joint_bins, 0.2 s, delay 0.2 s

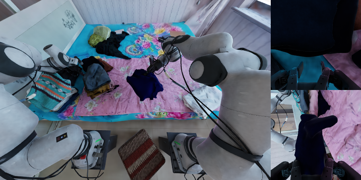R joints 7 50 -2 -80 56 74 -47, 519 -67 172, -62 74 -26, 12 -24 -96, 49. L joints 32 41 -7 -97 -4 141 71, 637 629 49, 12 -9 -99, -67 -74 -2, 50. Camera 75 5 715, 48 3 -88, 3 -100 -2

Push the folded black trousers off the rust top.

130 140 129 154 109 105 123 29 131 131 123 130 125 131 131 143
